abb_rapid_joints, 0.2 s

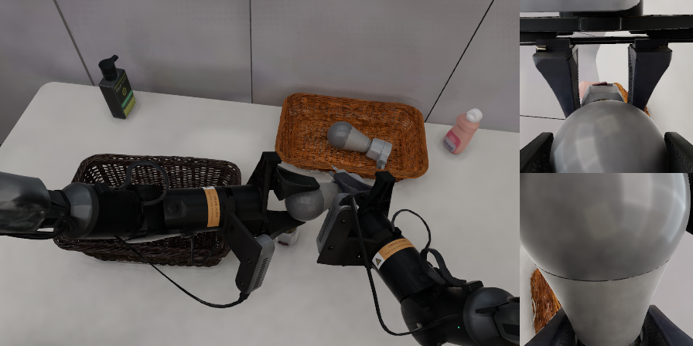R joints 25 92 -18 -5 -56 -71, 327 -129 170, 83 49 -25, 36 -15 92, 38. L joints -43 104 -47 36 -38 52, 286 -77 191, 39 -86 -32, -36 17 -92, 58. Camera 0 -57 675, 56 8 -83, 15 -99 0
T_ROB_R: MoveAbsJ [25.2,91.6,-17.6,-5.0,-56.3,-71.2], vmax, fine, tool0;
T_ROB_R: g_MoveTo 38.3;
T_ROB_L: MoveAbsJ [-43.4,104.3,-46.8,36.0,-37.8,52.3], vmax, fine, tool0;
T_ROB_L: g_MoveTo 58.2;

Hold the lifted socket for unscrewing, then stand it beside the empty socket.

T_ROB_R: MoveAbsJ [25.2,91.6,-17.6,-5.0,-56.3,-71.3], vmax, fine, tool0;
T_ROB_R: g_MoveTo 0.0;
T_ROB_L: MoveAbsJ [-52.2,101.8,-46.0,3.0,-28.8,74.5], vmax, fine, tool0;
T_ROB_L: g_MoveTo 52.0;
